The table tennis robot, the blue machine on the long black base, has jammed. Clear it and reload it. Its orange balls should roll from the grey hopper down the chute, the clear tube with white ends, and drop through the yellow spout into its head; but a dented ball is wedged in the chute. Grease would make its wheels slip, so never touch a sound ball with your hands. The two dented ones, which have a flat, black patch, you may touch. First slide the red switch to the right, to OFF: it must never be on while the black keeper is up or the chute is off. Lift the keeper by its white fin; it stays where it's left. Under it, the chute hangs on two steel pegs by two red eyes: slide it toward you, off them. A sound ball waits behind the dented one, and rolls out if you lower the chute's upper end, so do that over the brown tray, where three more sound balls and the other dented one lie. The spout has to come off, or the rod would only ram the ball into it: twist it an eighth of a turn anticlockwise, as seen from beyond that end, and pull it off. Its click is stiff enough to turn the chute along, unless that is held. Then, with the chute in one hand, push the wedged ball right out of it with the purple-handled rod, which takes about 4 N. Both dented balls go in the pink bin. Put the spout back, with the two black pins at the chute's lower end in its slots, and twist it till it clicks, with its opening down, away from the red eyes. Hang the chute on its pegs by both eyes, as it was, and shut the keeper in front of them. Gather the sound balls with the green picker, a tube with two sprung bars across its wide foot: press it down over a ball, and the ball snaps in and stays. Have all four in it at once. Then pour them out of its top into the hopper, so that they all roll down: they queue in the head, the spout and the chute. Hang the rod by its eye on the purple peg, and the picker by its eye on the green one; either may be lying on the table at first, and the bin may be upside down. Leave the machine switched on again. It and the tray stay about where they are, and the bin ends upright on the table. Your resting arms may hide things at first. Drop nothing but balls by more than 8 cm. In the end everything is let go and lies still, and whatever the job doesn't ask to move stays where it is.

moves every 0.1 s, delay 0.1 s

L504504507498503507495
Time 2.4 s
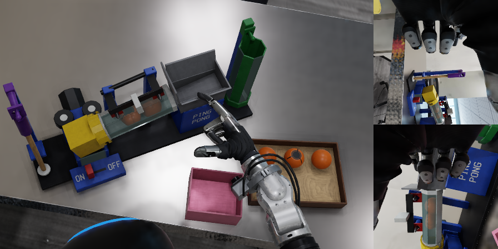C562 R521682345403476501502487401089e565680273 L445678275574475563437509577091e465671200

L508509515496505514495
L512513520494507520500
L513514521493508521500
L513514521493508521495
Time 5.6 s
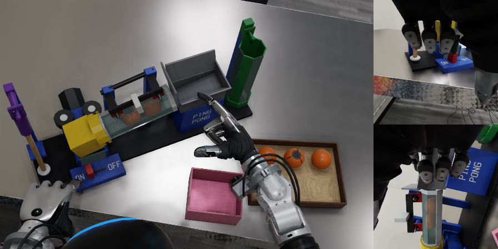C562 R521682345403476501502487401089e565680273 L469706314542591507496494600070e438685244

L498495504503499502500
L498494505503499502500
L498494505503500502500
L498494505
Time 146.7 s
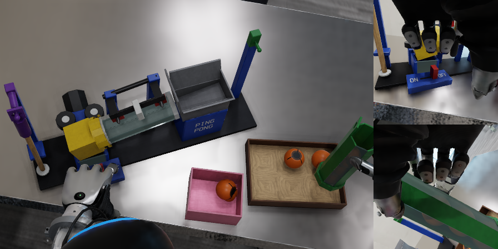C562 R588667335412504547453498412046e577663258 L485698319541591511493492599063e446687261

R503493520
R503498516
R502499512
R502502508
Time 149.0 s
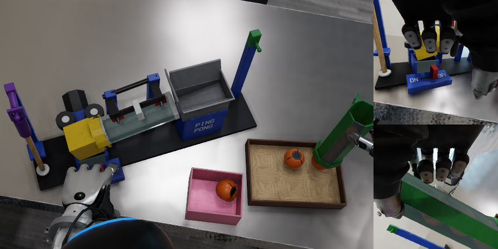C562 R589670343413503549451498413046e577664267 L485698319541591511493492599063e446687261

R500498500
R499498500
R499497501
R499497501
R499498500
R499498500
R499498500
R499498501
R499498501
hold
R500498500
R500507500
R500514500
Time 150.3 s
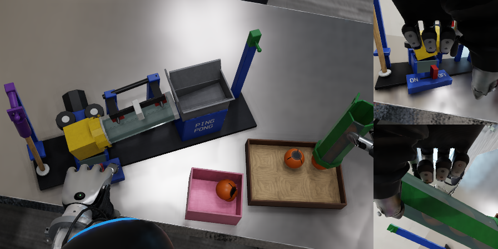C562 R589670344413503549451498413046e577665267 L485698319541591511493492599063e446687261

R499518501
R499514500
R500513499
R500511499
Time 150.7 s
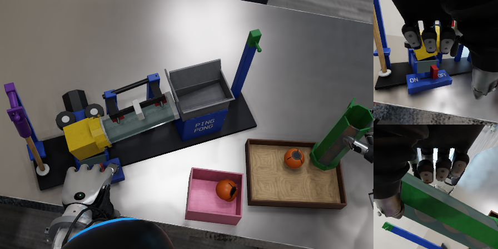C562 R589675344413503549451498413046e576667268 L485698319541591511493492599063e446687261

R499512499
R499512499
R498514499
R499515499497500501490
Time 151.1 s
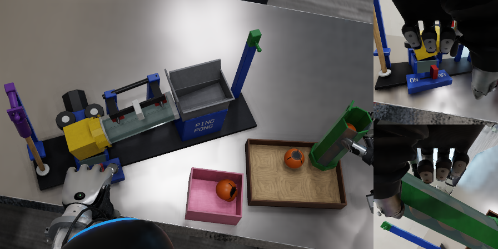C562 R589677344413502549451501413046e575668270 L485698319541591511493492599063e446687261

R499516498496500501490
R499515499496500501490
R499514499495500501490
R499514498495500501490
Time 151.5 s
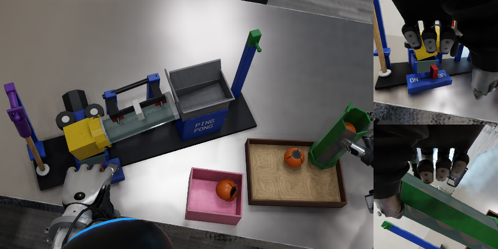C562 R589677344413501549451503413046e575669270 L485698319541591511493492599063e446687261

R499514498495500501490
R499513499495500501490
R500514498494500501490
R500513498494500501490
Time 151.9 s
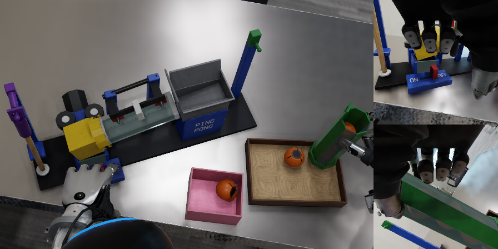C562 R589677344413501548452503413046e575669270 L485698319541591511493492599063e446687261

R500513498494500501490
R499508499494500502490
R499503499495500502490
R499498499495500501490
R499490500
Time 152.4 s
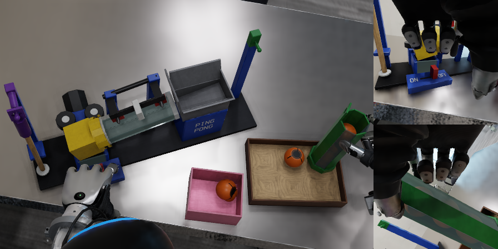C562 R589678344413503548451498413046e575668269 L485698319541591511493492599064e446687261

R500490500
R500491501
R500493502
R500494502
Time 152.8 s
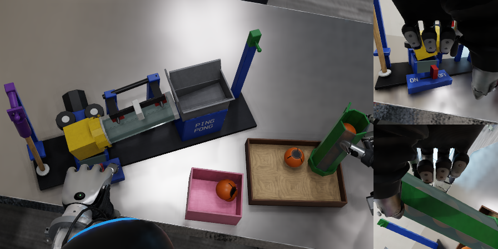C562 R589677343412505548452496413046e576667268 L485698319541591511493492599064e446687261

R501495501
R501495501
R501495501
R500495501
R500495501
R500495501
R501495501
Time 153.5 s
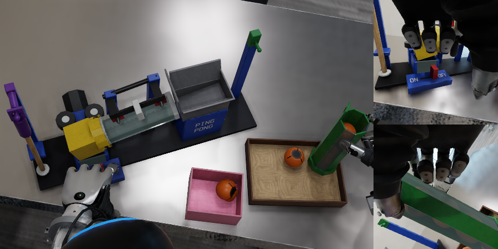C562 R588677343413505548452496413046e576667268 L485698319541591511493492599064e446687261

R501495501
R501495501
R501495501
R501495501
R501495501
R501496501
R500498501
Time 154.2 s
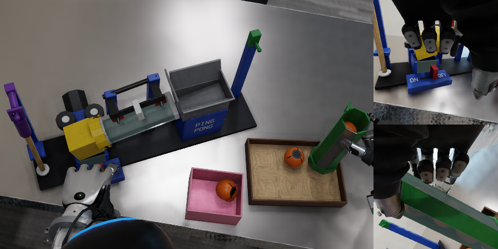C562 R589676343413504548451497413046e576667268 L485698319541591511493492599064e446687261

hold
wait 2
R500504501
R500508501
R500511501
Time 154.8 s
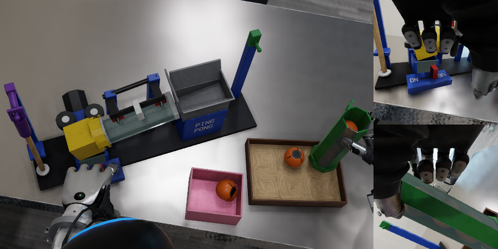C562 R589676344413502549451498413046e576667269 L485698319541591511493492599064e446687261

R499511499
R499512499
R498512499
R498513500
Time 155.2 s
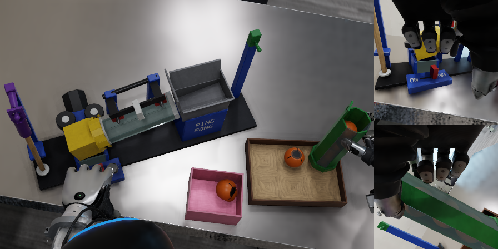C562 R589678344413502549451498413046e575668270 L485698319541591511493492599064e446687261

R498513499
R497512499
R497512498497499500490
R497511498497499500490
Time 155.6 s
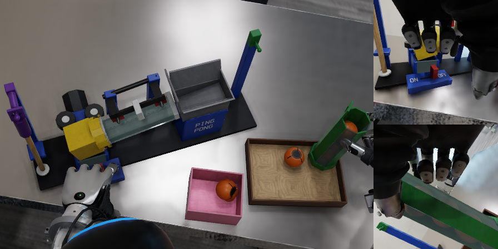C562 R590679345413502550450500413046e575669272 L485698319541591511493492599064e446687261

R497509498497499500490
R497508498497499500490
R497508499497499500490
R497508499
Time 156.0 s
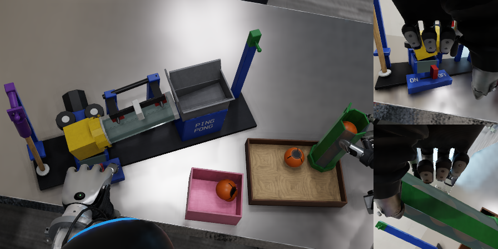C562 R589679345413502549450500413046e575669271 L485698319541591511493492599064e446687261

R497508499
R497508499
R497508499
R498508499
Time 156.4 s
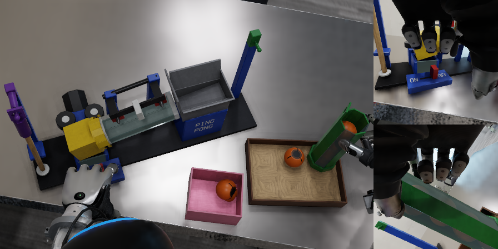C562 R589679345413502550450499413046e575669271 L485698319541591511493492599064e446687261

R498508498
R498508498
R497507499
R497507499
R497507498
R497507498
R497507499
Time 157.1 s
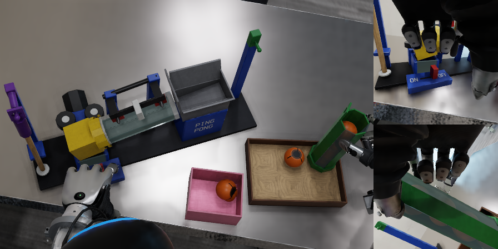C562 R589680345413502550450499413046e575669271 L485698319541591511493492599064e446687261

R497507499
R497507499
R497507499
R498507499
R498507499
R498507499
R497507499
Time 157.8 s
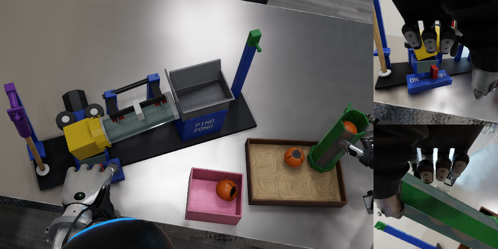C562 R590680345413502550450499413046e574669271 L485698319541591511493492599064e446687261

R497507499
R496509498
R496512497
R496514496
R496512497
R496509498
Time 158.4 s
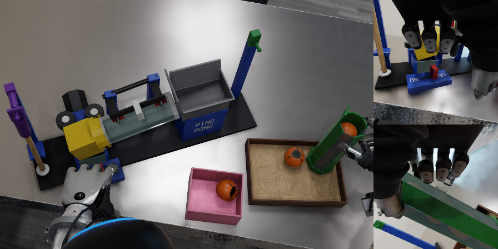C562 R589682344413502550450499413046e574670271 L485698319541591511493492599064e446687261

R496507499
R497507499
R497508499
R497508499
R497508498
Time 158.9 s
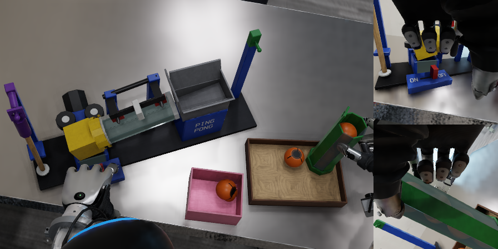C562 R589682344413502550450499413046e574670271 L485698319541591511493492599064e446687261

R496508498497498500490
R496507498
R496507499
R497507499
R497508499
R497508498
R497508498
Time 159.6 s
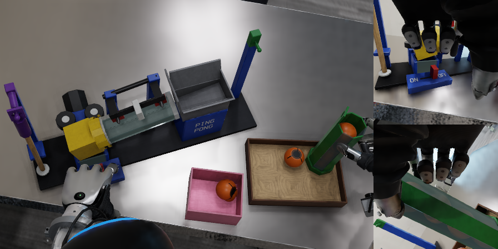C562 R589682344413502549451499413046e574670272 L485698319541591511493492599064e446687261

R497507499
R497507499
R497508498
R497507498
R497507499
R497507499
R498507498
R498508498
R498507498
R498508498
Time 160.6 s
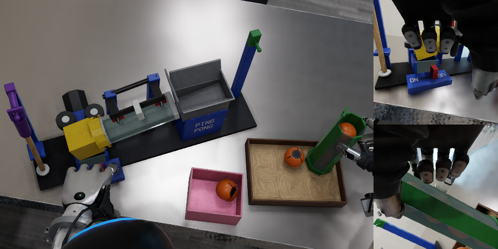C562 R589682344413502549451499413046e574670271 L485698319541591511493492599064e446687261

R498507499
R498492499
R498477499
R497461500
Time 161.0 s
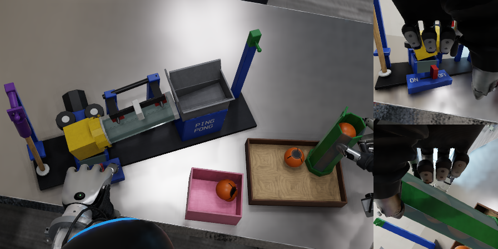C562 R589680343413505549451496413046e575668270 L485698319541591511493492599064e446687261

R496453503
R493450503
R492448503
R494464502
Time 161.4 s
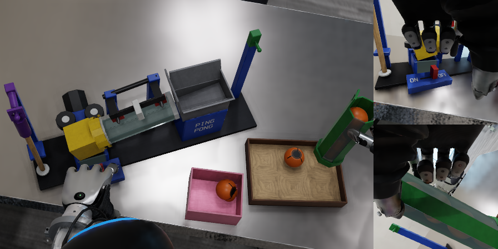C562 R588663344413505548452496413046e579661266 L485698319541591511493492599064e446687261

R497483501
R501496500
R502498500
R503499499
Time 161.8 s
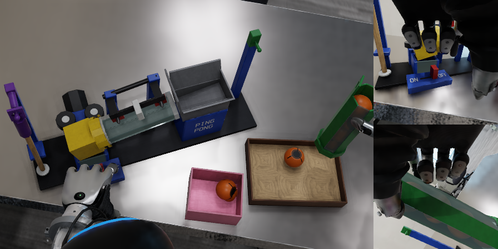C562 R586659344412503548452497412046e580658265 L485698319541591511493492599064e446687261

R503499499
R503499499
R502499499
R502499499
R502499499
R503499500
R503499499
R503500499
R502500499
R502499499
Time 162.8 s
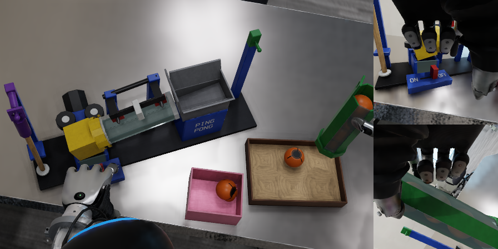C562 R586659344412503548452497412046e579659265 L485698319541591511493492599064e446687261

R502499499
R502499499
R502499499
R502499499
R502499499
R502500499
R502500499
R502500499
R503500499
R503500499
R489503503505498495490
R474507507509496491490
R470509508509495489490
R467511509509494488490
R466511510510493486490
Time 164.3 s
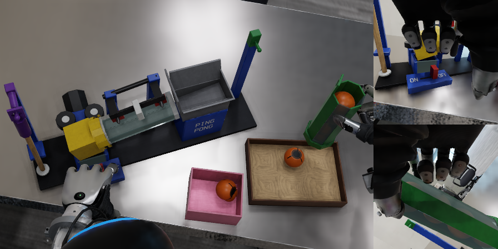C562 R578660347410506544457510410046e578662266 L485698319541591511493492599064e446687261

R470511508508494488490
R472511508508496485490
R472511509509497482490
R472510511509498478490
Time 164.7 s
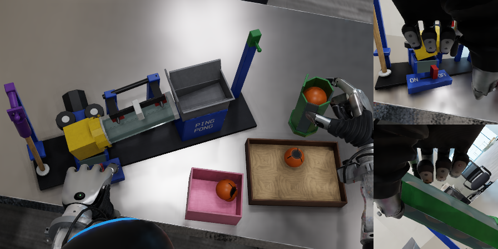C562 R567663351410517539466527410046e577664269 L485698319541591511493492599064e446687261

R475510510509500477490
R479508510508501476490
R481507510508502476490
R484505511507503476490
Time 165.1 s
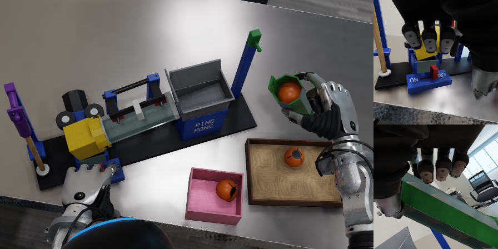C562 R560665354416534541474541413046e577664271 L485698319541591511493492599064e446687261

R487505510507504476490
R489504510507505476490
R490503510507506476490
R491502510508506476490
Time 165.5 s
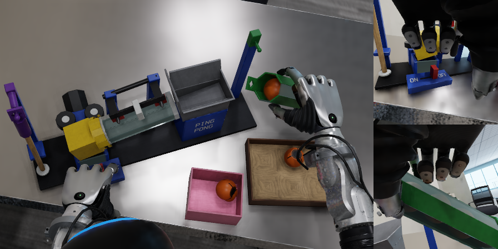C562 R554666358431555548485554417046e577663274 L485698319541591511493492599064e446687261

R491501510508506476490
R491502510508507476490
R491502510507507476490
R491502510507508476490
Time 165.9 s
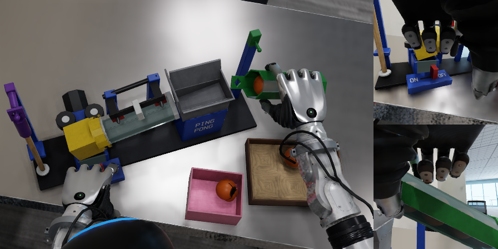C562 R550667360450567555497562422046e577662278 L485698319541591511493492599064e446687261

R490501510507508476490
R487503508506510476490
R486501507505510478490
R490500504505508484490
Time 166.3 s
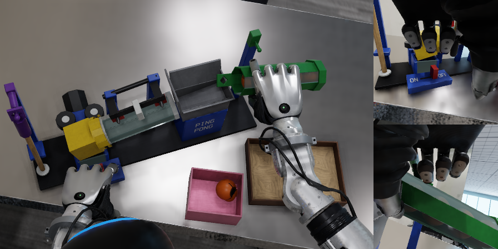C562 R544668363474574561507565424046e575662283 L485698319541591511493492599064e446687261

R492499502504507488490
R492498501503507492490
R490495501503506494490
R492496500503505494490
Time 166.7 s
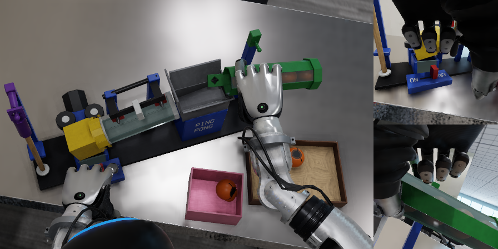C562 R541669363486577563509564424046e572663288 L485698319541591511493492599064e446687261

R492496500503505494490
R492495500503504495490
R494494501504503492490
R496493501505502489490
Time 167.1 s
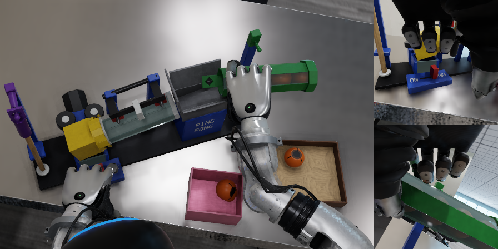C562 R538670363494578562510563423046e570663290 L485698319541591511493492599064e446687261

R497492501506501486490
R499491501506500485490
R499491501506500485490
R498492502506500486490
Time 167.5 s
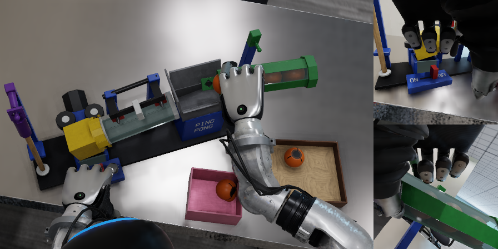C562 R538670363506576564520562424046e570662292 L485698319541591511493492599064e446687261

R498492502506500490490
R499493502505500495490
R499493501504500498490
R499493501503500499490
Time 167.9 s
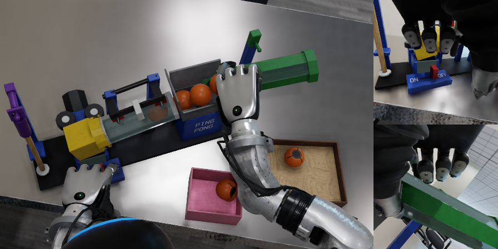C562 R537669363511575566524562425046e570661292 L485698319541591511493492599064e446687261

R499493501503500499490
R499493501503500499490
R499494502504501499490
R499494502504501499490
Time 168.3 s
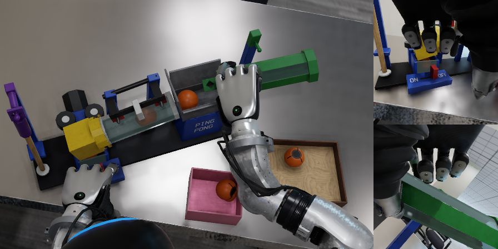C562 R537669363512575566525562425046e570661292 L485698319541591511493492599064e446687261

R498494501503500499490
R498495501
R498495501
R499495501
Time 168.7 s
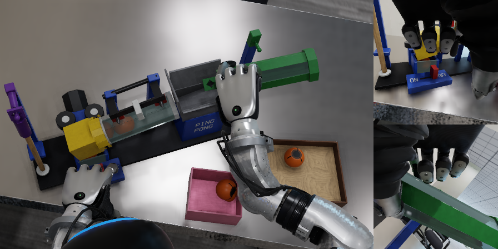C562 R537669363513574566525562426046e570661292 L485698319541591511493492599064e446687261

R499495501
R499495501
R499495501
R499495501
R499495501
R499495501
R499495501
R499496501
R499497501
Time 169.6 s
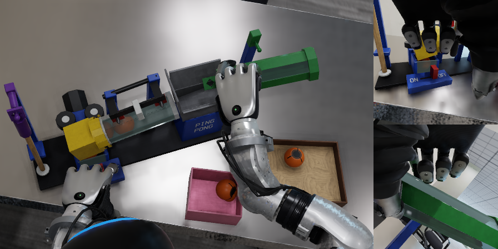C562 R537669363513574566525562426046e570661293 L485698319541591511493492599064e446687261

R499497501
R500498500
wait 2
R502496500502500509490
R504494500502500517490
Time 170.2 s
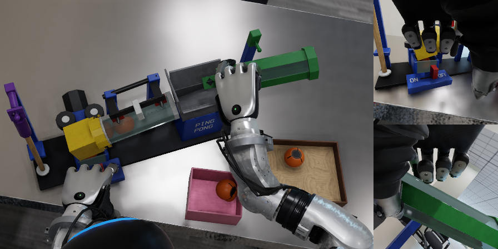C562 R537668363511573568525564427046e570662292 L485698319541591511493492599064e446687261

R507494500501500524490
R507495500501499525490
R506495500501500525490
R505495500502500525490
